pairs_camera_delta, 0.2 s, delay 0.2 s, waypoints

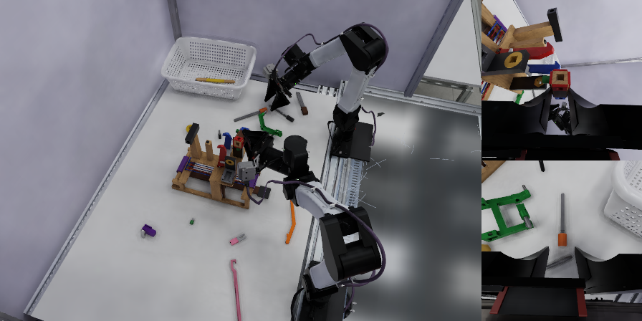R 114 -226 1411, -78 57 27, -37 -76 54, 50. L 12 -66 1046, -86 -37 36, 3 -73 -68, 30. Camera 1074, -1 -57 -82

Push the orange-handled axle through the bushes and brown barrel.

R: position x=+1 y=+0 z=+0 rotation rx=+0.1 ry=+0.5 rz=-0.1 grip=-1 | L: position x=-22 y=+1 z=-13 rotation rx=+12.7 ry=-0.9 rz=-4.6 grip=-30
